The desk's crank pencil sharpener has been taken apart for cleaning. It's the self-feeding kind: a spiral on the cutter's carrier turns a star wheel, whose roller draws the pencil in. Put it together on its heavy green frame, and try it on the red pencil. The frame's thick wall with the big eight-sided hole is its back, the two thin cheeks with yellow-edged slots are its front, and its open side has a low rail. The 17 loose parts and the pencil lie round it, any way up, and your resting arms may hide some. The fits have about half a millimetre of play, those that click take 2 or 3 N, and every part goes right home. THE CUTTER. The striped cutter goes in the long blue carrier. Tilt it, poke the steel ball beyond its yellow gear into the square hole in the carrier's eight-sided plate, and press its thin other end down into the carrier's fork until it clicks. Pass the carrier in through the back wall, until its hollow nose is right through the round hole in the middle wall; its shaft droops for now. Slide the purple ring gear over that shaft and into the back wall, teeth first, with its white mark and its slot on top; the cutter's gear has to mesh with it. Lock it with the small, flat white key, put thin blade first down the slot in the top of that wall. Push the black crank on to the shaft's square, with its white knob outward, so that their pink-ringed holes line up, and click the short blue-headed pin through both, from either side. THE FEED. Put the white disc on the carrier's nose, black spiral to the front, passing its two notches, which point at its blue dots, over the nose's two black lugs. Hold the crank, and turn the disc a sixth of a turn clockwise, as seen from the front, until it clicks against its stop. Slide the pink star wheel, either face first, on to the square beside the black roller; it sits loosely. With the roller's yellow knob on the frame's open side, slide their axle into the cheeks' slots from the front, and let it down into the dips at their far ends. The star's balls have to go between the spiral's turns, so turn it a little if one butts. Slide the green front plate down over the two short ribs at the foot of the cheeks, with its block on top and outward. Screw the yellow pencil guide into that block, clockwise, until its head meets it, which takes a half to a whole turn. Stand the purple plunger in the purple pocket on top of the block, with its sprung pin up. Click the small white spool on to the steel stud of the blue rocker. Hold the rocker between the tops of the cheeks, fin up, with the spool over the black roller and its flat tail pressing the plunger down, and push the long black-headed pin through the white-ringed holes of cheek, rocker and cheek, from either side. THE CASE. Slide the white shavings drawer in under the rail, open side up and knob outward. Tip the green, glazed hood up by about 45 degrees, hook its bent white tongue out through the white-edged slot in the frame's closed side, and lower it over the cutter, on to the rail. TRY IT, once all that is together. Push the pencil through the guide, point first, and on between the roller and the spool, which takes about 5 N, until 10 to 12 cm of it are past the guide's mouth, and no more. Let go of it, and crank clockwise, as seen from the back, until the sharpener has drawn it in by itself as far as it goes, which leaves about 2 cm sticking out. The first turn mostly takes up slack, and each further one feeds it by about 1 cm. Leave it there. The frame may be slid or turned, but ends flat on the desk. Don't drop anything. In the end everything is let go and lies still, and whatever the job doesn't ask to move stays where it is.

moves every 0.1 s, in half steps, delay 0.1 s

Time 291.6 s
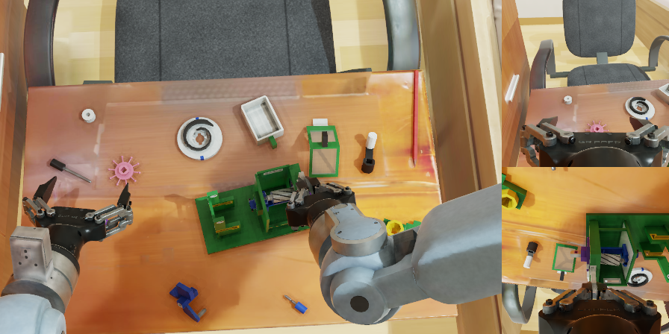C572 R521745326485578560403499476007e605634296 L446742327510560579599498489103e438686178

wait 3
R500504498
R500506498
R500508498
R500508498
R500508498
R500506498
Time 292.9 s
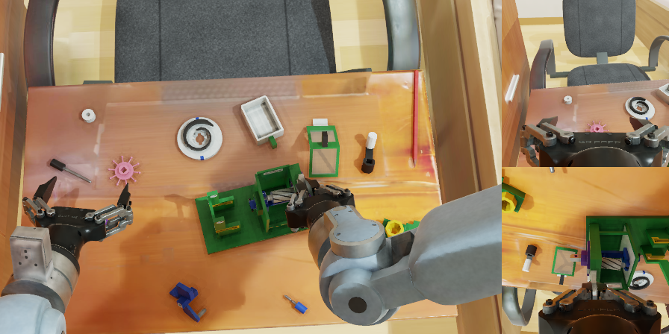C572 R521747326485578560403499476007e604635296 L446742327510560579599498489103e438686178

R500506498
R500504498
R502504498
R502504498
R500504498
R500504498
R502504498
R502504498
R500504498
R500504498
R502504498
R502504498
R502504498
R500504498500500498514
R500504498500500498513
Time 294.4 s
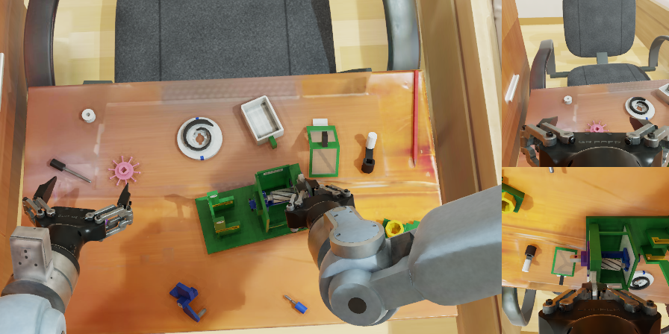C572 R521747326485578561403499476008e604635296 L446742327510560579599498489103e438686178

R502504498500500500511
hold
R502498502
hold
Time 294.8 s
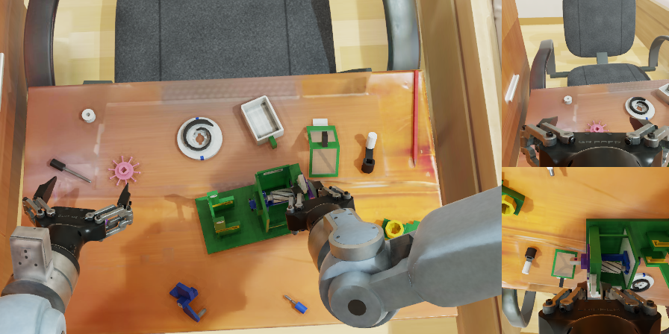C572 R521748325485578560403500476019e604635296 L446742327510560579599498489103e438686178

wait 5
R501486490
R505470478
R508454472
R508444472
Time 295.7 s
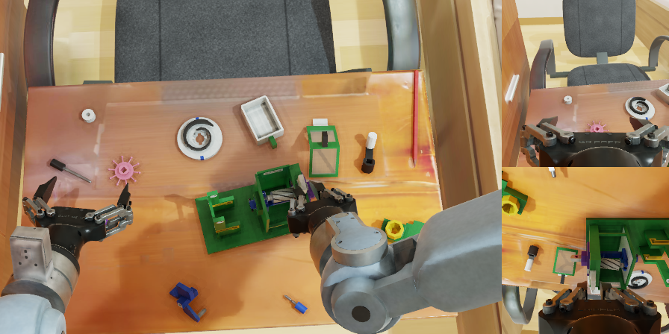C572 R521744323485578561403500476019e606634295 L446742327510560579599498489103e438686178

R518430493496508500516
R535422512492514500516e552456469
R548442533492520502512e552466461
R558474535492526502500
